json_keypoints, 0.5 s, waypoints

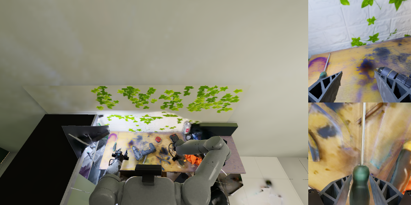R 335 -213 37, -1 -1 -100, 60 -80 0, 26. L 380 270 116, 89 -7 -44, -15 -98 -15, 49. Camera -103 -43 1277, 67 4 -74, 3 -100 -3
{"right": {"points": [336.8, -212.3, 156.8, 321.5, -194.9, 36.9, 349.3, -231.5, 36.8]}, "left": {"points": [272.4, 277.9, 169.2, 374.6, 236.1, 111.0, 384.7, 303.8, 121.2]}}

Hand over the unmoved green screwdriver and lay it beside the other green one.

{"right": {"points": [347.2, -137.2, 236.9, 353.8, -120.9, 117.7, 361.0, -139.6, 117.3]}, "left": {"points": [240.3, 149.2, 157.7, 344.2, 97.5, 111.3, 361.3, 162.4, 129.6]}}
